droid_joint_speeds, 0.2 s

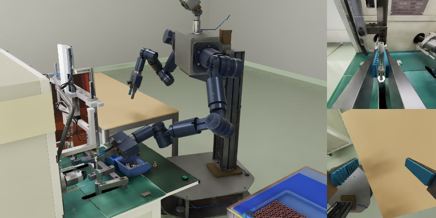R joints 109 -65 58 130 25 -115 -134, 380 -422 121, 31 2 -95, 0 -100 -2, 92. L joints -101 -45 143 -94 48 55 -108, 694 553 171, 92 28 -27, 29 -96 1, 10. Torso joints 540. Base. Camera 795 2010 917, -24 -91 -34, -97 26 0

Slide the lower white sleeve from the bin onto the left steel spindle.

[0.00, 0.00, 0.00, 0.00, 0.00, 0.00, 0.00, 0.00, 0.02, -0.02, 0.00, 0.08, 0.08, -0.04, -0.05, 0.92, 0.000, 0.000, 0.000, 0.00]
